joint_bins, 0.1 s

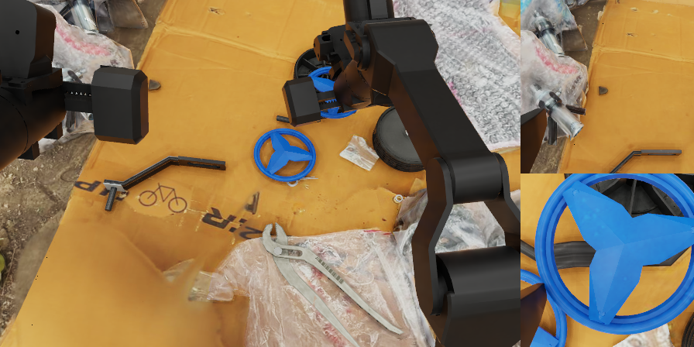R joints 14 130 110 -50 -3 -7, 505 -78 71, 33 13 -94, 36 -93 0, 83. L joints 0 69 75 -44 0 0, 349 211 300, 79 1 -61, 0 -100 -1, 86. Camera 80 -8 700, 42 5 -91, 13 -99 0

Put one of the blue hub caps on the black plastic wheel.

119 118 110 136 131 133 232 128 128 128 128 128 128 255
